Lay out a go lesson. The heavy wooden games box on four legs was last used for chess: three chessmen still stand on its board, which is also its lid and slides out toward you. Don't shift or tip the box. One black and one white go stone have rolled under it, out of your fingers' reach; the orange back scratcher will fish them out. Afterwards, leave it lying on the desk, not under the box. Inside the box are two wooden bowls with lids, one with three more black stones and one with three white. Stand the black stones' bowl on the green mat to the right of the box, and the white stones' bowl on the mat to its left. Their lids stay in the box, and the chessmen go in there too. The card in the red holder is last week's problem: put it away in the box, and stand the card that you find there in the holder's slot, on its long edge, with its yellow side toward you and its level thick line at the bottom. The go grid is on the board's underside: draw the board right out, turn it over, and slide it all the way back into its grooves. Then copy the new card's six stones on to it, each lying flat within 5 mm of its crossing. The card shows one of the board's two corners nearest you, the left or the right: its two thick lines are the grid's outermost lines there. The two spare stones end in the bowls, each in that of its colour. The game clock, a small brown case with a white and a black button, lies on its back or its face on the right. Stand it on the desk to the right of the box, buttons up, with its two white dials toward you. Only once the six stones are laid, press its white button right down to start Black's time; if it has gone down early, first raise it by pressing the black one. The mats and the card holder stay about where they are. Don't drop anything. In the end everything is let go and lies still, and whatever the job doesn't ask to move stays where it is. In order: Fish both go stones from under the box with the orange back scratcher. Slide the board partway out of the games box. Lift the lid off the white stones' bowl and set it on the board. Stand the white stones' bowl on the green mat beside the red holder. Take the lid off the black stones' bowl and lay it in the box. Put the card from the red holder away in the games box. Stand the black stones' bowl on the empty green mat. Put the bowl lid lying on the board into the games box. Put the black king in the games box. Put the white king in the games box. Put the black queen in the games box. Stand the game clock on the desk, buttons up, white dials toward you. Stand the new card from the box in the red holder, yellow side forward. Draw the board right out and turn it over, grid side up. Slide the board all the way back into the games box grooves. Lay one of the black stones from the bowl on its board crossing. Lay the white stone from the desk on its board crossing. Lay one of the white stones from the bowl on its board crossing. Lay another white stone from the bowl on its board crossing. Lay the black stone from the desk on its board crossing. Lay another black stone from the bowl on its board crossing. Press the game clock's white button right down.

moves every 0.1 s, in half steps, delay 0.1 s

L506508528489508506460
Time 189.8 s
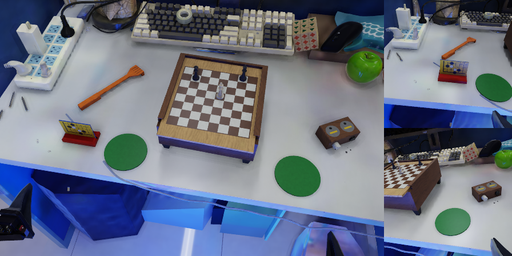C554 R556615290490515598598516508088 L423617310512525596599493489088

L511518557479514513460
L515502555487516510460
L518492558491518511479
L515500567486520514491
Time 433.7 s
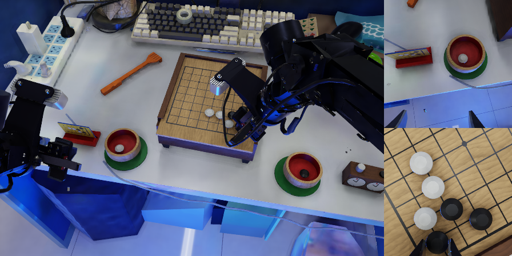C554 R520628344470591528566499575018 L443617327522577560594500466050

hold
R500500500498500500514
R500500500498500500506
hold
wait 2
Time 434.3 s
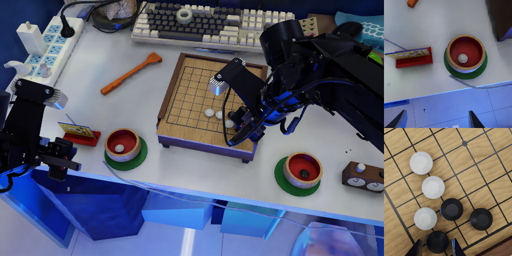C554 R520628344470591527566499575023 L443617327522577560594500466050

hold
hold
R502494500
R502486498
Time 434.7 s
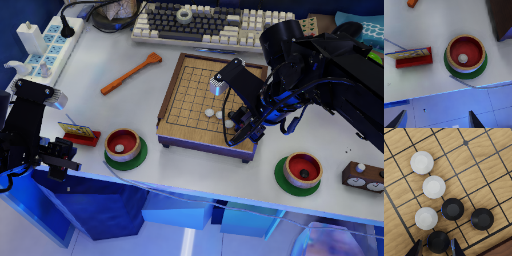C554 R520628344470591527566500575023 L443617327522577560594500466050

R503476496
R505468495
R502444502
R501422506
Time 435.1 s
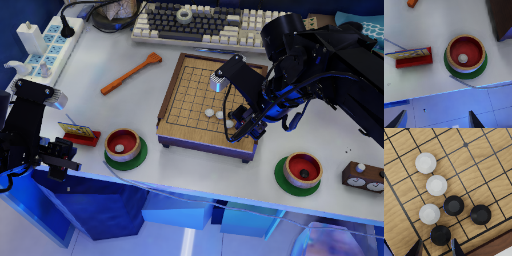C554 R520624344470592526566500575023 L443617327522577560594500466050

R501448504
R503490496
R503510494
R502504498
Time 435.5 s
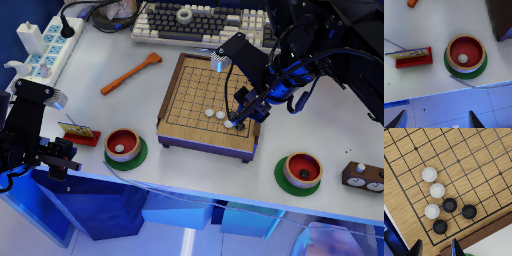C554 R520615344469591527566500575023 L443617327522577560594500466050

hold
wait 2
R499506506504514503500
R496512513509530507500
R494510519515540508500
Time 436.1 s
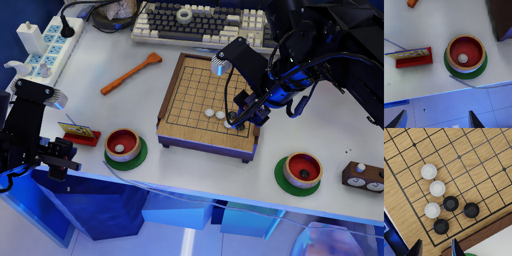C554 R521618344470591529571501570023 L443617327522577560594500466050

R491504523517542508500
R493496521513526506500
R494498519511526507500
R496502515511526507500
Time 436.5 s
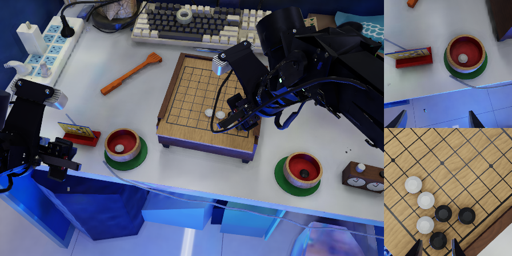C554 R519620346474588539582499557023 L443617327522577560594500466050

R498502516511528507500
R494500517511528507500
R494498517511528507500
R494500517511528507500
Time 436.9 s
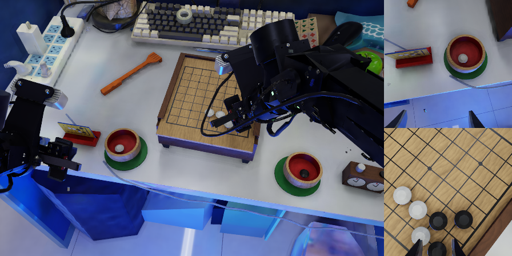C554 R519623348478586547590500544023 L443617327522577560594500466050

R498496514509520505500
R499490510506510501500
R501488506506504501500
R501490506
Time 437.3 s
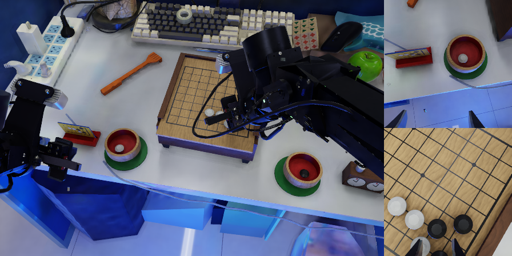C554 R518624349481584551594500535023 L443617327522577560594500466050

R499490506
R499492506
R501492504
R500494502
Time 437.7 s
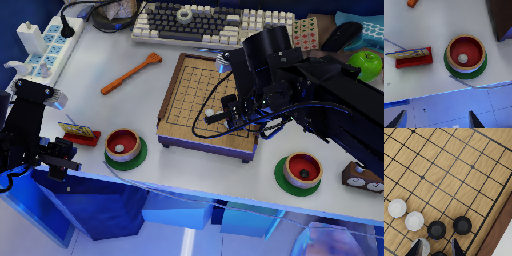C554 R518623349481583552594500535023 L443617327522577560594500466050

hold
hold
hold
hold
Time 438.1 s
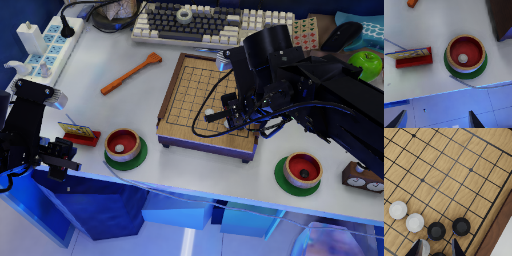C554 R518622350481583553594500535023 L443617327522577560594500466050

R496504501500510500500
R494508501500520500500
R492516503498516500500
R497526506498508500500
R501532508
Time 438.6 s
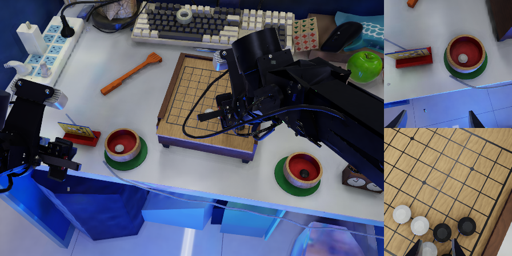C554 R516624350485583554596500527023 L443617327522577560594500466050

R501528510
R501524508
R503520506
R502514504
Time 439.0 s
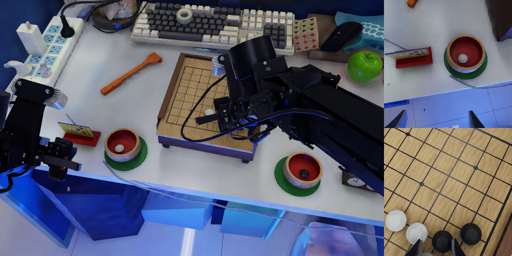C554 R516626351485582555596500527023 L443617327522577560594500466050

R504514501
R502512500
R502512498
R502512498
R502512498
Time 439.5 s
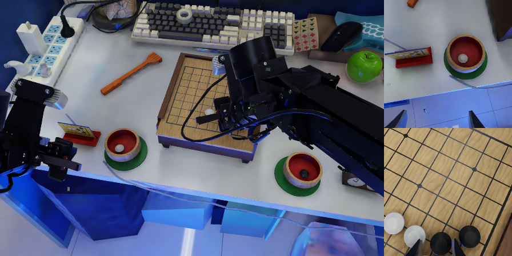C554 R516627351485582555596500527023 L443617327522577560594500466050

R500510498498500498477
R500504498498500500477
R500502500498500500483
R500502498498500500483
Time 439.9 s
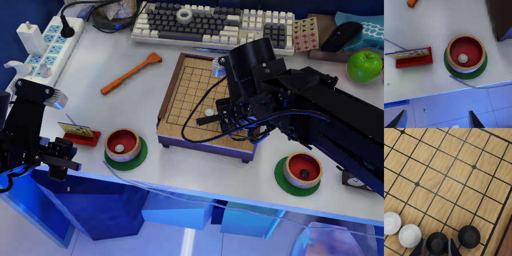C554 R516628351486582555596499526018 L443617327522577560594500466050

R500502498500500500483
R500490498
R500478498
R502472498
R500468502
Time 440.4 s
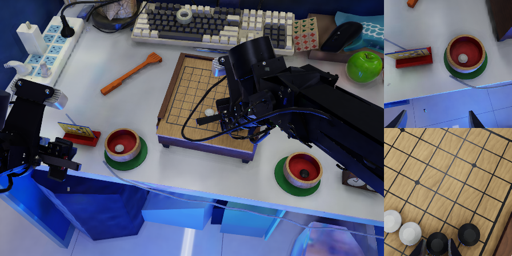C554 R516627351486583553596500527018 L443617327522577560594500466050

R500474502
R500480502
R498484502
R498484502
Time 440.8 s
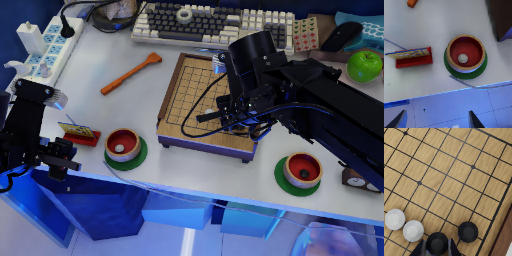C554 R516626351486584553596500527018 L443617327522577560594500466050

R499482504
R501486504
R500492502
hold
